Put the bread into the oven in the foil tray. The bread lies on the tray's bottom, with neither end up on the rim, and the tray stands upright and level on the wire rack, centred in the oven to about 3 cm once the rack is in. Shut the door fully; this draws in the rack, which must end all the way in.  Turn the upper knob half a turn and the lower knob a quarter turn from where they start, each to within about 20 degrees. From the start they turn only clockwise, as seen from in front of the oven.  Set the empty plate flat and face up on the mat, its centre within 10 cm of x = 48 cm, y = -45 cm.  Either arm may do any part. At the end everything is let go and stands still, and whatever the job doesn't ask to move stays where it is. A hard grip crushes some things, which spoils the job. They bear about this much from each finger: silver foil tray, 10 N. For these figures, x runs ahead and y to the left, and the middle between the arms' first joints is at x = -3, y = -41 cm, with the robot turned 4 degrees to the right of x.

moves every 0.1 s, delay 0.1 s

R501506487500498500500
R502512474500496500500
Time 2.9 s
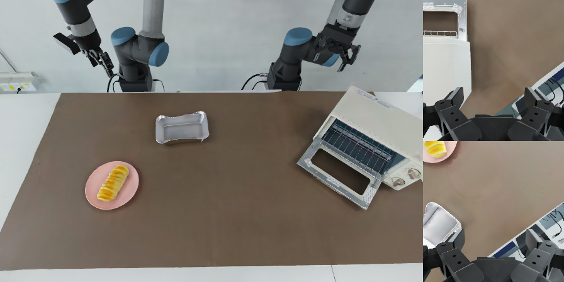C556 R405652428502600502423500564085 L608646430499600496424502565085

R503520455500494500500
R504527441500492500500
R505534426499490501500
R507539416499489501500
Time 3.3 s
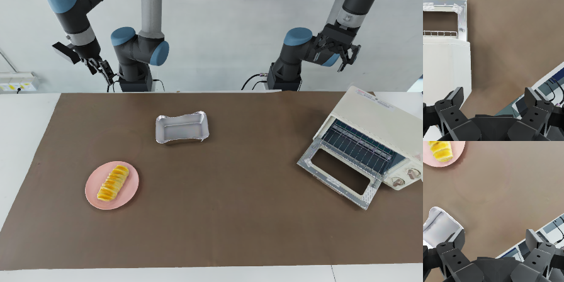C556 R406656419502600502420501560085 L608646430499600496424502565085

R507543408499487501500
R508545404499487501500
R508547403499486501500
R508548402499486501500
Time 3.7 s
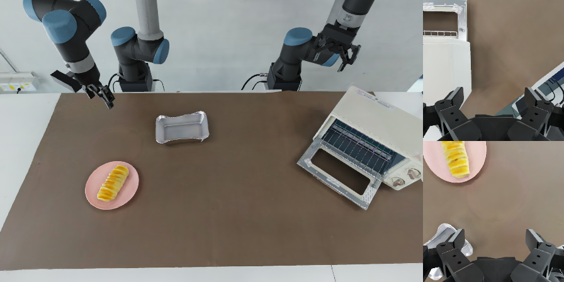C556 R407665397501600501415500552085 L608646430499600496424502565085

R508550403500486501500
R508552403500487501500
R508552409500487500500
R507552414500488500500
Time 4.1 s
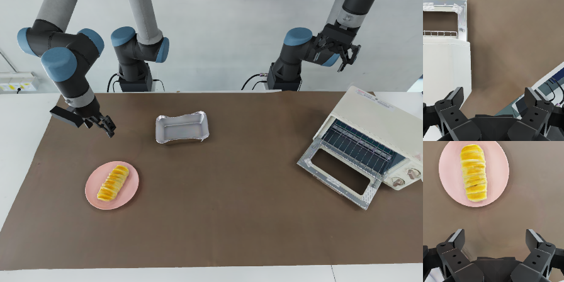C556 R408676374500600500409500542085 L608646430499600496424502565085

R506549426500490500500
R505545436500491500500
R504534456500494500500
R503523472500496500500
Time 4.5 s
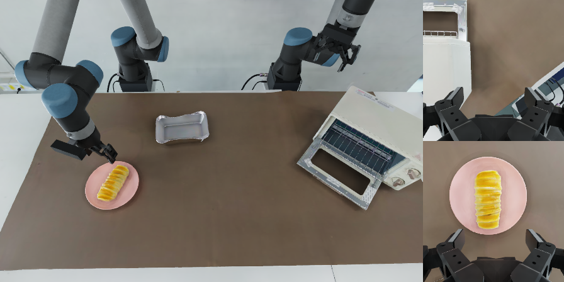C556 R409688355500600500406500534085 L608646430499600496424502565085

R502514485
R502508493
R501505497
R501503499
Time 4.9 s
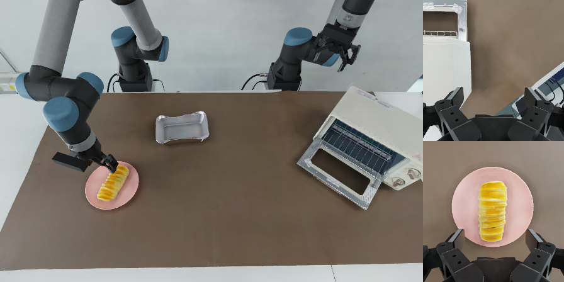C556 R409692350500600500405500532085 L608646430499600496424502565085

hold
hold
hold
hold
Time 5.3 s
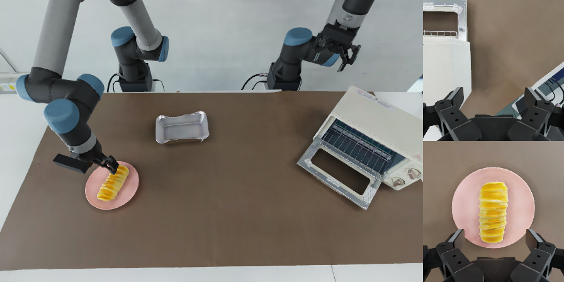C556 R410693349500600500405500531085 L608646430499600496424502565085

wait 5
R501510500
R501522498500502500500
R502539497
R503554495500503500500
R504563496
R504567496500503500500
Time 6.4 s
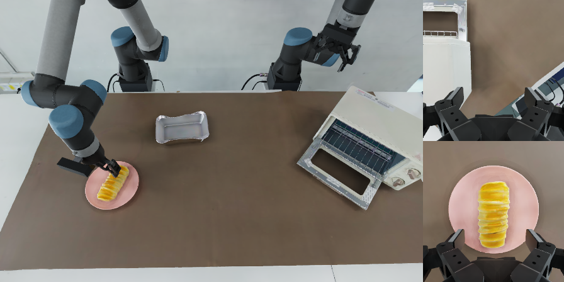C556 R410700349500600500406500533085 L608646430499600496424502565085

R503564497
R502559498
R502549499
R501540500
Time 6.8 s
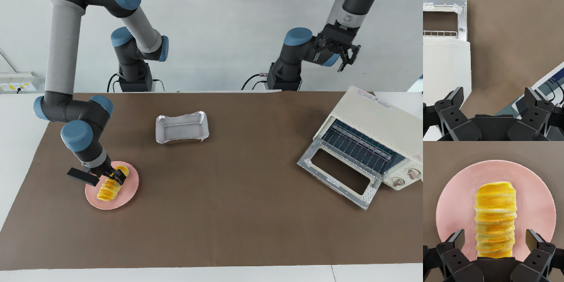C556 R411714348500600500406500535085 L608646430499600496424502565085

R501528500
R501518500
R501512500500500500460
R500508500500500500460
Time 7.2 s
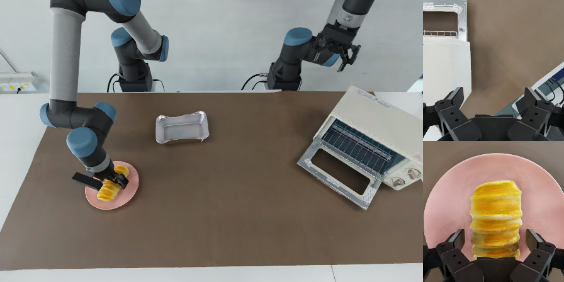C556 R411721348500600500406500535085 L608646430499600496424502565085

R500506500500500500460
R501505500
R501504500501500500460
R501503500501500500460
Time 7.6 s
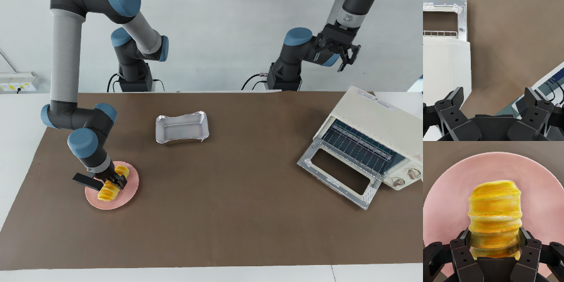C556 R411722348500600500406500535062 L608646430499600496424502565085

R500502500501500500460
R500501500500500500460
hold
R501490501
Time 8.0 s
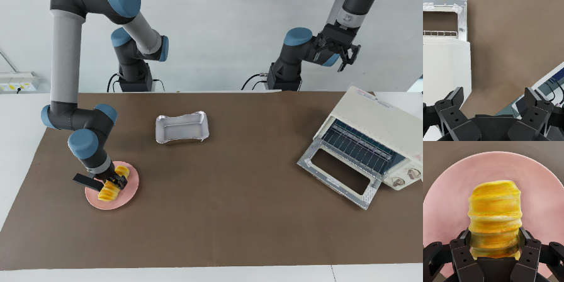C556 R411722348500600500406500535062 L608646430499600496424502565085

R501479501
R504463504500501500490
R506448506500503500490
R514438514500507500490
R521433521499511500490
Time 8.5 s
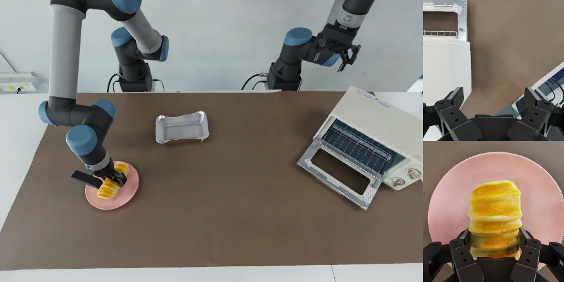C556 R412716349500600501407500536061 L608646430499600496424502565085

R533439535499517500490
R543447546499522500490
R553461558499527500490
R561472567499531500490
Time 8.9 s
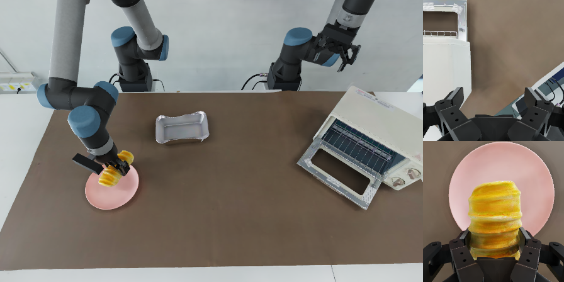C556 R419703356500600500412500548062 L608646430499600496424502565085

R566483573500534500490
R569489576500536500490
R571494578499537500490
R572496579499537500490
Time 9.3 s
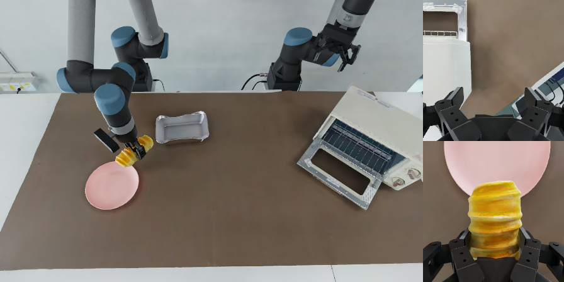C556 R434699373500600501428499570061 L608646430499600496424502565085

R572497579499537500490
R572498580499538500490
R569498576499536500490
R566498573499535500490
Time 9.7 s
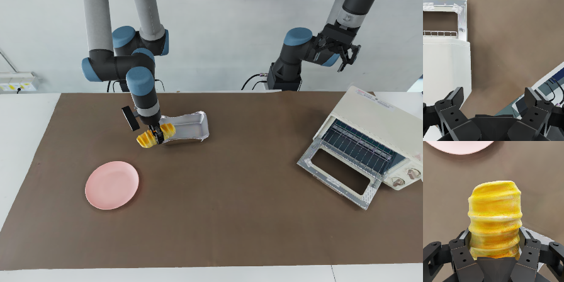C556 R452699391500600501453499588061 L608646430499600496424502565085

R558498565499531500490
R551498557499527500490
R536497541499519500490
R523496526499512500490
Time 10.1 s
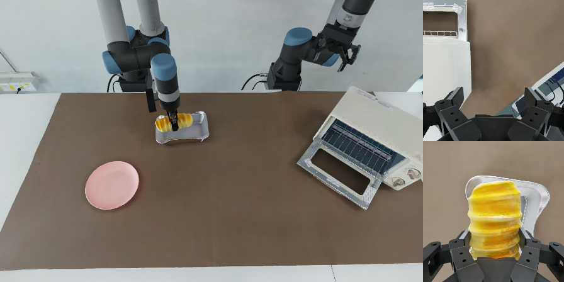C556 R467700407500600501478499598062 L608646430499600496424502565085

R513496514499507500490
R506496506499503500490
R503496503
R501496501
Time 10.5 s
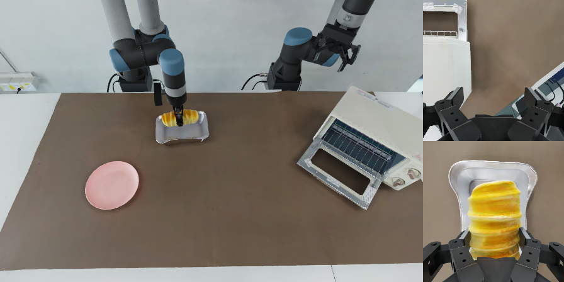C556 R471700412499600501486499599062 L608646430499600496424502565085

R500496500
R500497500
R499498499
hold
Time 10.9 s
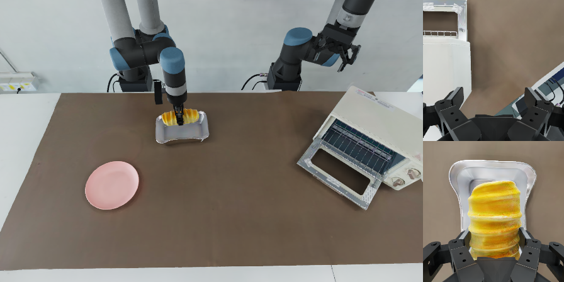C556 R472699412500600500486500599062 L608646430499600496424502565085

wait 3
R500508499
R501515498
R502526498
R502535497
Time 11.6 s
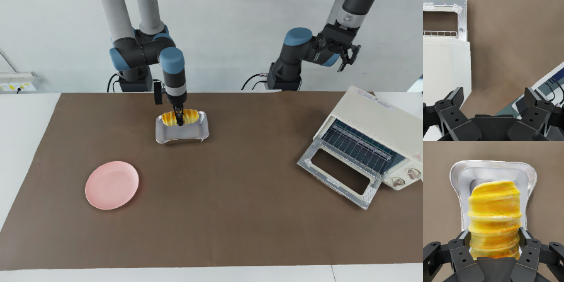C556 R472700412500600500486500599062 L608646430499600496424502565085

R502541498
R502545498
R502544499
R502542500
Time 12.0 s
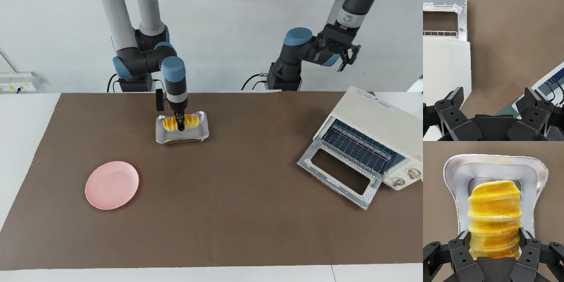C556 R472708411500600500486500599062 L608646430499600496424502565085

R501535501 L487505496501493498460
R501530501 L474510491502487496460
R501521502501501500514 L455517485504477494460
R501514502501501500511 L439523480506469492490
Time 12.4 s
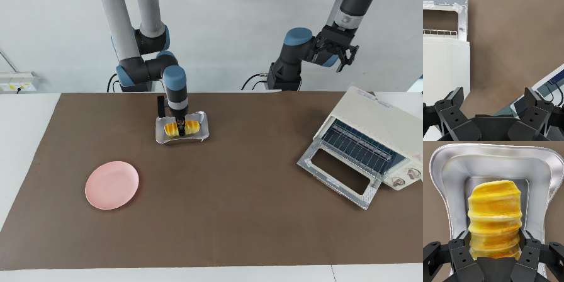C556 R472717411500600500486500599061 L604647428501600497420502560077

R501509502501501500511 L424528475507461489460
R501505501500500500511 L414532471508456488470
R501504501500500500511 L406535469508453486484
R501503501 L402537468508451486487
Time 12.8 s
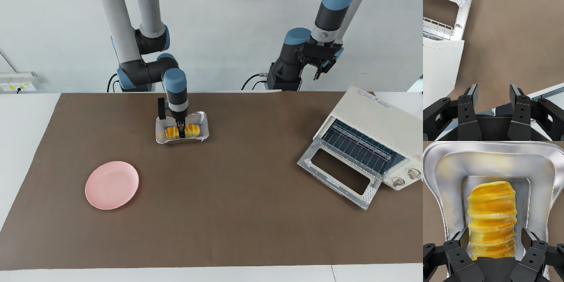C556 R472719411500600500486500599072 L586654422509599505405507531041

R500491501 L400538468509450485492
R500479501 L399538468509449485500
R499461500 L398538468509449486500
R498445498 L398539468509449486500
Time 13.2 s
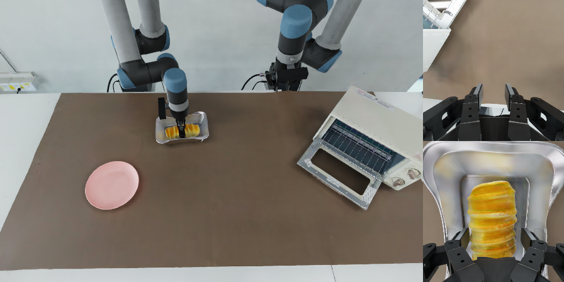C556 R472718411500600500486500599072 L565662416516597516402517495032

R489437492496502500500 L397539468509449486500
R480433486492503500500 L397539468509449485500
R462441476485506500500 L398539469509449485500
R447450467480508500500 L398540469509449485500
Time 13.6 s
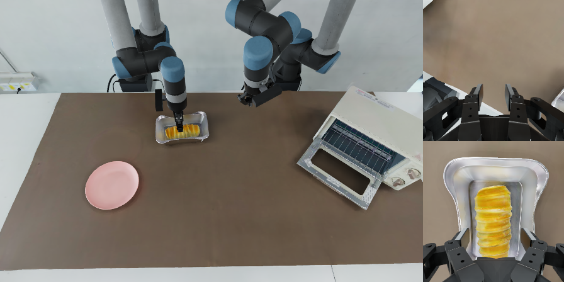C556 R470705410500600498488502599072 L541671408517594530415530457032

R432464457474510500460 L400541469509450486500
R420475451470512500460 L402542470509451486500
R413486447467513500460 L405544470509453487500
R409492446466513500490 L409546471509455488500
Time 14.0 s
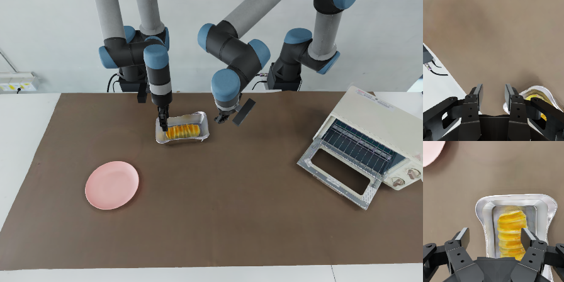C556 R456697401499598479495521598067 L517680401512589543444542429032

R411502447467513501461 L413548473508457488500
R413510449468512501477 L416549474508459489500
R420522455471511501491 L422549476507462489500
R427531460473510501491 L427548478507465490500
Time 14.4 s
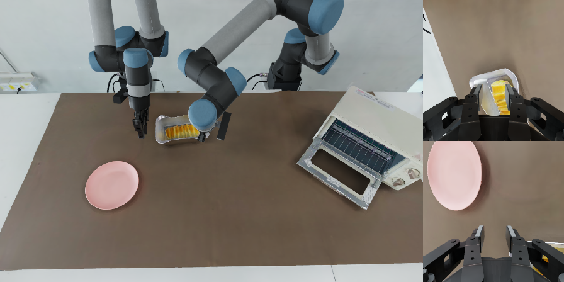C556 R435697388495588454505547588029 L496691395503585552477552417032

R440535468478509501500 L437543481506469492500
R451536474482507501500 L445539483505473493500
R466527483488505500500 L461528488503481495500
R478518489492503500500 L474519492502488497500
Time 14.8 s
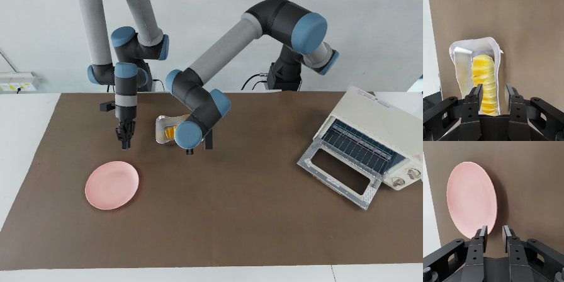C556 R420705379490578438511563577023 L481702390495582556504557418032

R488509494496502500500 L485511496501494498500
R493504497 L491506498
R496501498 L495503499
R498500499 L496502500
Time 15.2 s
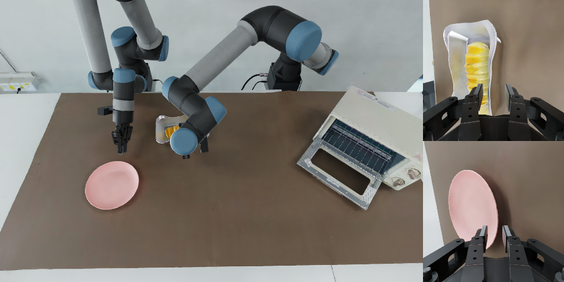C556 R416709378489575434513567573023 L476705389493582557511557419032

R498499499 L497501500
L499501501
hold
hold
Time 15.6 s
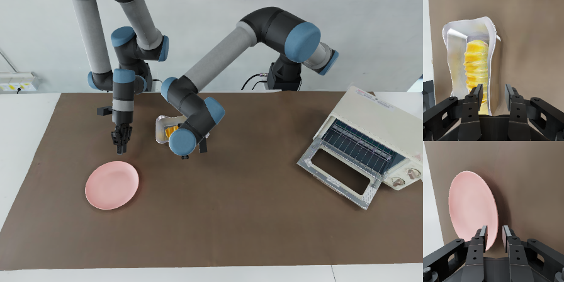C556 R415709377489574434513567573023 L475705388493582557512557419032

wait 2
R499504496 L501504505
R497510493 L500508509
R495517488 L499514514500501501500
R493524484 L498517518
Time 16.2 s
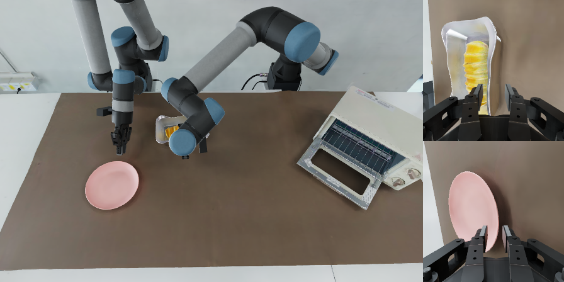C556 R415710377488574434513567573023 L476707390493582557512558419032

R494526481 L498520520
R495527480 L497522520499501501500
R496524482 L497521517
R497520485 L497520515
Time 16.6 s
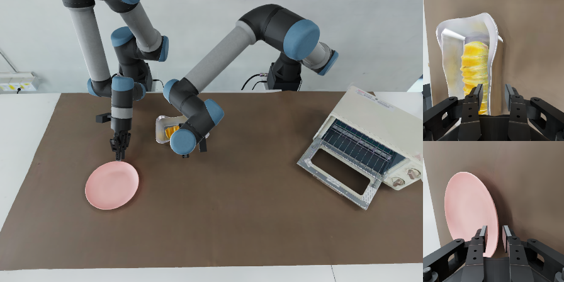C556 R413716372488574434513567573023 L475713395493582557511558419032

R498514490 L498517511
R499510494 L498514508
R500506497 L499508505
R500504499 L499504502
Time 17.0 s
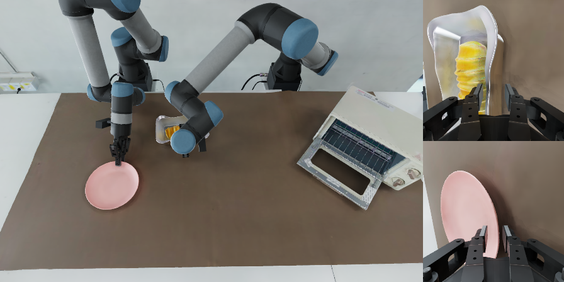C556 R412718370488574434513567573023 L475718397493582557510558419032

R501503499
R501503500
R501502500
L499498500
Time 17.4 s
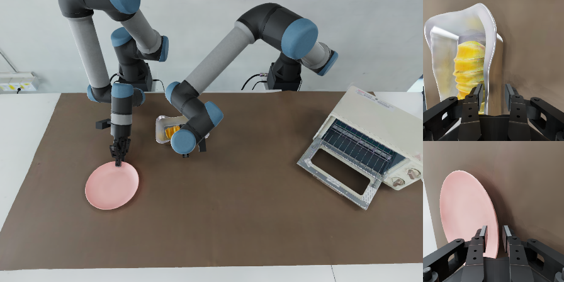C556 R412719369488574434513567573023 L475719398493582557510557419032

L499498500
L499498500
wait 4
R500500500500500500477 L500498500500500500481
R499500500500500500477 L500497500500500500481
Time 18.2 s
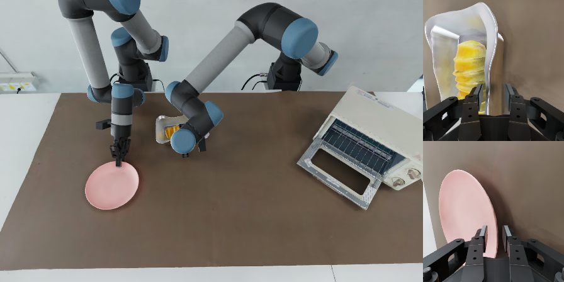C556 R413719369488574434513567573023 L475718398493582557510557419032

R500500500500500500477 L500497500500500500481
L500497500
R500500500500500500487 L500493500500500500489
L500490500
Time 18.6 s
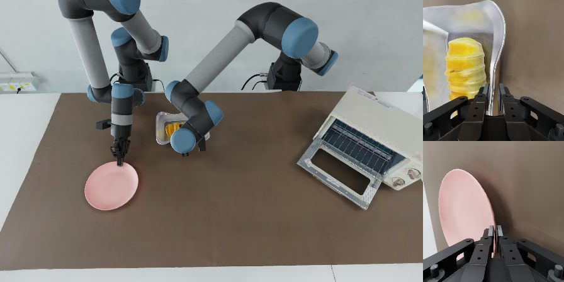C556 R413719369488574434513567573004 L475718398493582557510557419013

R500491500499500500500 L500482499
R500483500498500501500 L500475499498500499500
R500470500497500501496 L500467499
R499460500496500501496 L500461499496500499500
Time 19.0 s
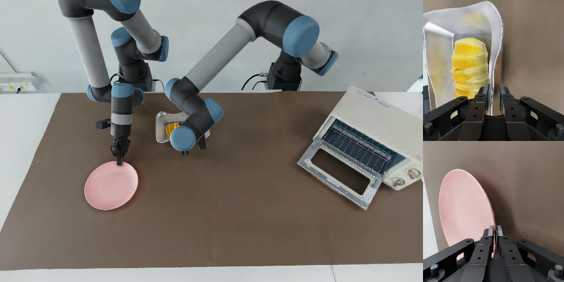C556 R413718369488574434513567573004 L475714398493582556510557418013

R500457500496500501496 L500461499496500499500
R500457500496500501496 L500463499496500499500
R500467500497500501496 L500473499497500500500
R500478501 L500482499
